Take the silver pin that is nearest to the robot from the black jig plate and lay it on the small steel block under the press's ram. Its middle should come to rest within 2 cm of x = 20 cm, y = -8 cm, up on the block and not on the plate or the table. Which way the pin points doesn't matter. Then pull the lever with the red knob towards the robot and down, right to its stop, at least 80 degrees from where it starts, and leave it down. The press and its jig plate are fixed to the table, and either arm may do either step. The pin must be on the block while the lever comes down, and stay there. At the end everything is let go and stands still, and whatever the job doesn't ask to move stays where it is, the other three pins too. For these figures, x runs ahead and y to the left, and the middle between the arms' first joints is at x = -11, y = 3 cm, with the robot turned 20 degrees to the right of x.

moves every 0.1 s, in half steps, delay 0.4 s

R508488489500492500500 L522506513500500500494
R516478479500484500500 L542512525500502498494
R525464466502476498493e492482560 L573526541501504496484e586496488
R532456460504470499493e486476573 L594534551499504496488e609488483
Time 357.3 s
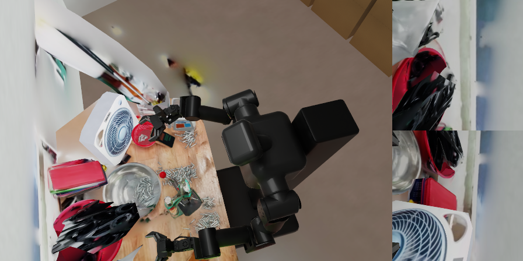C564 R424861417417527452450501587107e554857443 L437865277405530489488499599107e573860300

R540448451506464499490 L612546561497506493479
R543444445504462499494 L621548571499508494485
R539438447504460501492 L622554573500508492477e629456497
R537436446504460501494 L620558573502508492485e621446487
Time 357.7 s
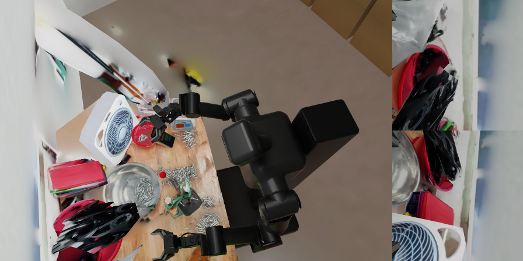C564 R428855412424527441439502579103e553855449 L447867282405530490489499599095e583859300

R537436446504462501491 L615564580500512492479
R539438445504462503494 L610572583500514490486
R539440445504460503491 L601578587502516488480
R539440445504460501494 L595584588500518488486
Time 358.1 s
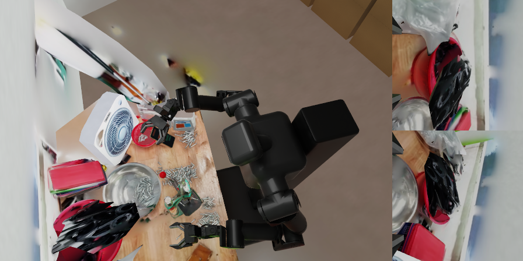C564 R438843399447531421417501556092e545851460 L472875297405532495494500600067e609852300

R538442444504460501492 L584588592500520490482e533472490
R536444444504460501495 L577590595500522490488e516484491
R534452443504462501493 L558592597500522490487
R532458441504462501495 L545592603502522490492
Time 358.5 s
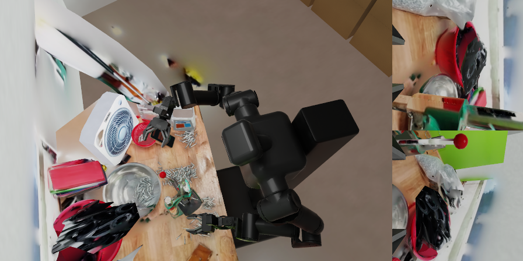C564 R446833389468532411406501534083e535846465 L489887311407536503503501600047e623844300

R527472446504466501494 L516578593502520492494
R520482453505470503500 L496564581499518496500
R515490464504476503500 L484544558498512498500
R509494473502484500500 L487532546500510498500
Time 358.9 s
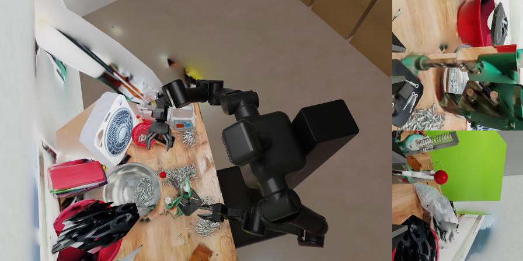C564 R455823377495534406400501506075e520840467 L503905330411542516518501598029e625842300

R505498483502490500500 L490518529500506500500e475516493
R502498490 L493510517e480510486
R501498496 L495504507
hold
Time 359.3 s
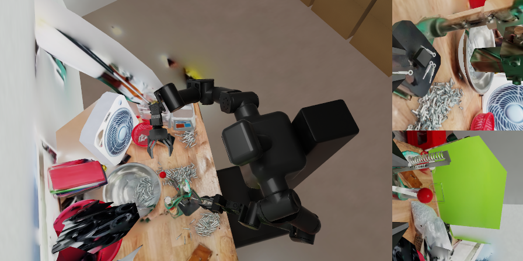C564 R459820368514537408401501485070e509836465 L503918345415546526530500595025e619847303

hold
hold
hold
hold
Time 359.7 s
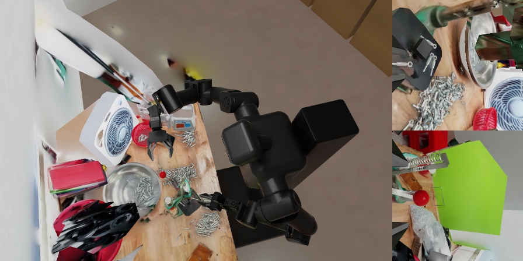C564 R460819367516537408401500483070e507835464 L502919348415546527531500595025e616849302

hold
L489506502
L476512506
L463516511
L458520514
L465520511e460520496
L476518508e463516489
L487514504
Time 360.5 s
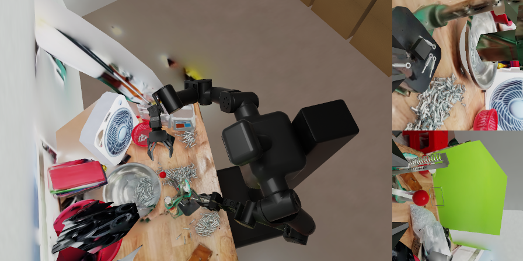C564 R460819367516537409401500483070e507835464 L499922348415546527531500595025e612851303

L493510503
L496504501500500500475
L500502502500500500475
L502502500500500498486
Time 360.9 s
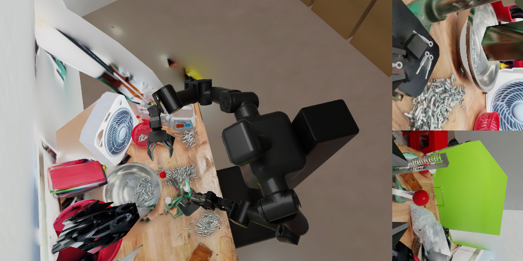C564 R460819367516537409401500483070e507835464 L494926350415545527531500595025e607854303

L502502500500500498494
L502502500500500500494
L502502500500500500494
L500494500
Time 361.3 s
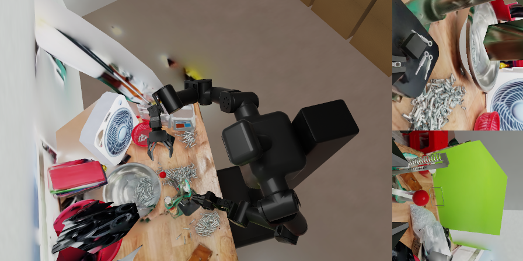C564 R460819367516537409401500483070e507835464 L493926350415545527531500595007e606854303

L500484500
L494474499e500496478
L489472496e495498473
L481476494
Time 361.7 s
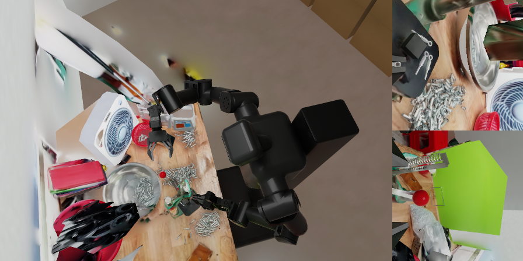C564 R460819367516537409401500483070e507835464 L493926350415545527531500595007e606854303

L477482493
L485492495
L491494496
L496496499
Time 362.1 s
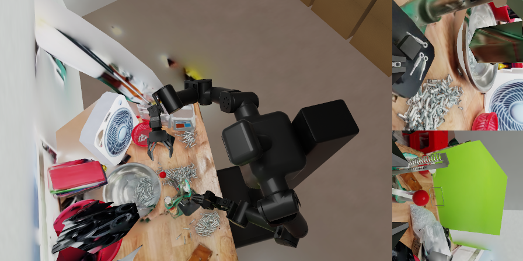C564 R460819367516537409401500483070e507835464 L492922350415546527531500595007e606854300

L496496499
L496496499
L496496499
L498496500
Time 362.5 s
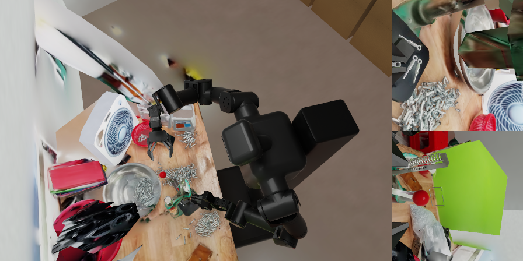C564 R460819367516537409401500483070e507835464 L490921349415546527531500595007e605854300

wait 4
R501508484500500500494 L489500496
R503514466500500500494 L477498493
R509522447498498500489 L463500489
R511526435498498500492 L458500488
R512524437498498498490 L467508489
R510520447500498498494 L479512494
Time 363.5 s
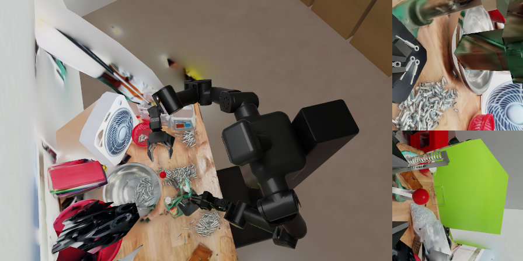C564 R460821364515538409401500483065e507836462 L488920348415545527531500595008e603855299

R505514462500498500494 L490512500e480504490
R503510472 L494508501e484502487
R501504486 L498504502500502500515
R501500494 L500502500500500500515
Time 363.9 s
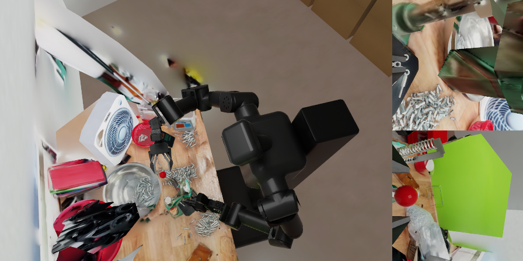C564 R461825354516537409401500483055e505839457 L482921346415545527531500595008e599856299

L502502500500500500512
hold
hold
hold
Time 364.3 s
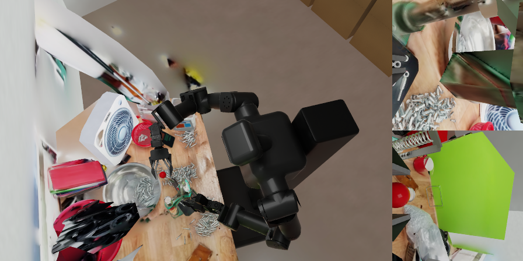C564 R462827349516538409402500482051e504840454 L481922346415545528531500595018e597857298

hold
R500500500500500500460 L506486499
R500500500500500500460 L511472496
R500500500500500500460 L539462487500500500512
R502500500500500500470 L568460477500500500512
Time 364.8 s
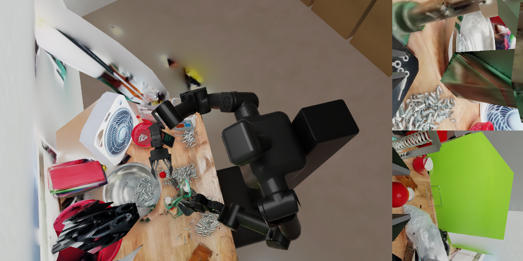C564 R462827349516537409402500482051e504840454 L481923346415545528531500595021e598856297

R502500500500500500470 L578472477500500498515
R502500500500500500470 L571482479500500498509
L552490486500500498509
L537494489500500498505
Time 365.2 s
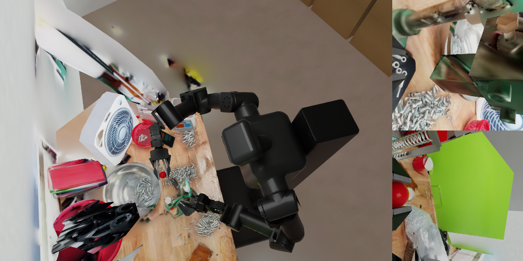C564 R462827349516537409402500482030e504840454 L486916344415544527531500595028e602854295

L518496493
L507498497
hold
hold
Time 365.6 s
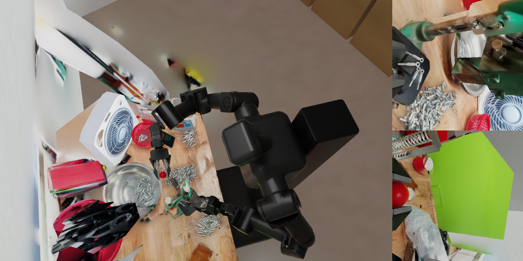C564 R462827349516537409402500482030e504840454 L498913341415545528531500595041e611848289

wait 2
R513496509497500504490
R525494517495500507490
R547494532492500511490
R561494543489500514490
R573504551486500518490
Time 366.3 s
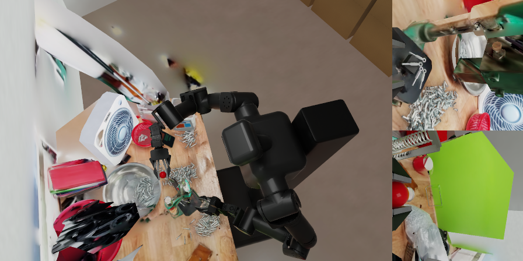C564 R462827349516537408402499483030e505840455 L499912340415545528531500595043e613847288

R579512556486500518490
R580526559486500518490
R580534559486500518490
R577548556487500516490
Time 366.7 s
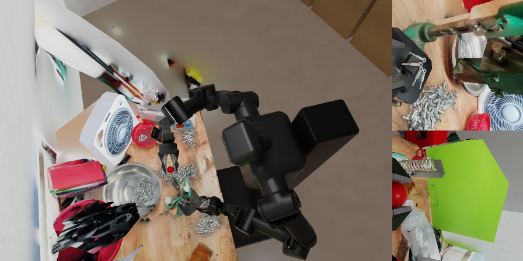C564 R473825357511531406402486484031e521842463 L499912340415545528531500595043e613847288

R573556555487500516490
R568566550487502514490
R562574547487502514490
R555582543487502514490
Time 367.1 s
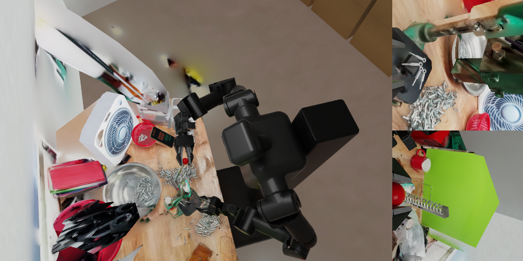C564 R489829368508522403407468485031e549842471 L499912340415545528531500595043e613847288

R549588540487502514490
R540592534487504514490
R535596529487504514490
R524590521489502514490
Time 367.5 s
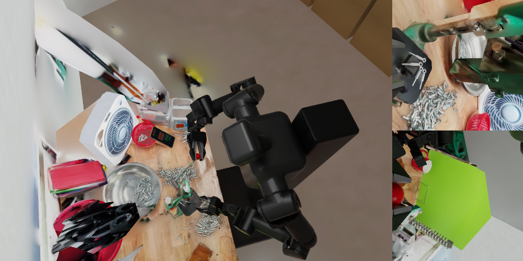C564 R502841377506512401413452489030e571840468 L499912340415545528531500595043e613847288

R515580515489502514490
R506562509492502511490
R501550504495500507490
R498534502495500505490e474514497
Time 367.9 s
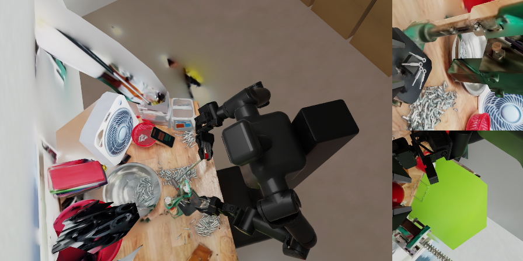C564 R511859383505503400420441495030e578841462 L499912340415545528531500595043e613847288

R496526501e477508502
R496516501
R494512501
R494512501502500498523
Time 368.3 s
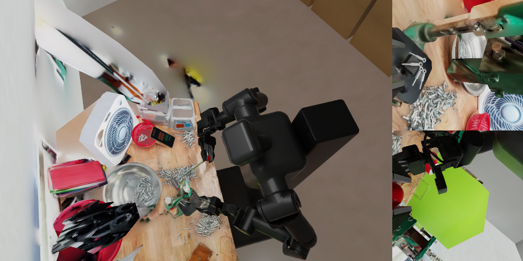C564 R513868384505497400424435498031e575846457 L499912340415545528531500595043e613847288

R494512501502500498523
R496510501504500499520
R500504500502500500506
hold
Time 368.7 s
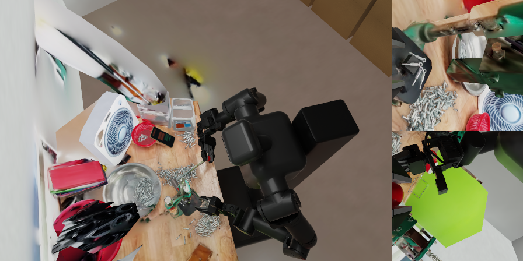C564 R513869384505496400425434499031e573846458 L499912340415545528531500595043e613847288

hold
hold
hold
R499500516
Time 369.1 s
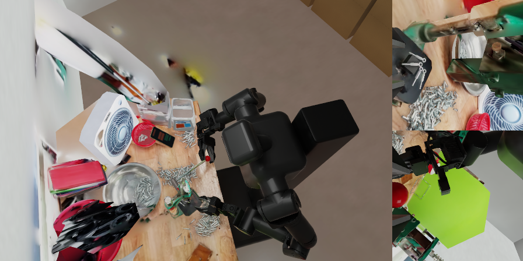C564 R512870384504497400424435499052e572847458 L499912340415545528531500595043e613847288

R497500534
R493500554502500500505
R491500566502500500505
R486500558
R482500547
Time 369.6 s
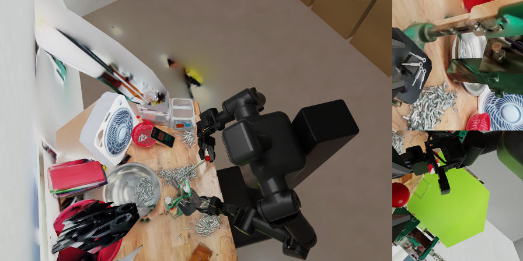C564 R512870386504496400424435499053e572846459 L499912340415545528531500595043e613847288

R483498533
R486498522
R494498509
hold
